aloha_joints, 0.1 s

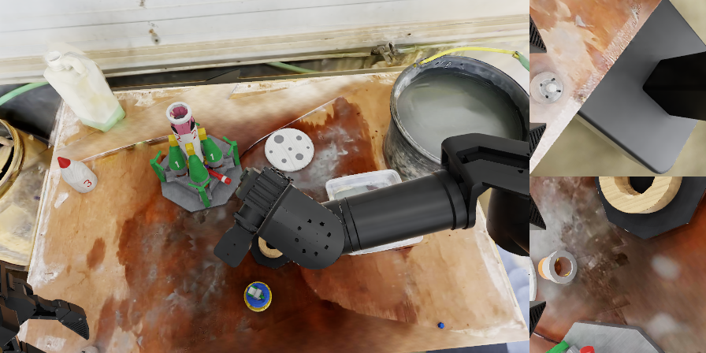R joints -81 -28 108 -117 39 49 83, 464 -38 70, 46 -13 -88, 58 79 19, 63. L joints -76 94 -101 -109 9 -39 -80, 178 348 67, -38 -31 -87, -64 77 0, 62. Camera 155 -5 761, 44 -3 -90, -7 -100 0
[-1.325, 1.635, -1.759, -1.906, 0.152, -0.677, -1.390, 0.57, -1.417, -0.495, 1.889, -2.045, 0.687, 0.861, 1.452, 0.58]

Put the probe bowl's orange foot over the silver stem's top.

[-1.325, 1.635, -1.759, -1.906, 0.152, -0.677, -1.389, 0.58, -1.419, -0.453, 1.919, -2.013, 0.722, 0.860, 1.480, 0.57]
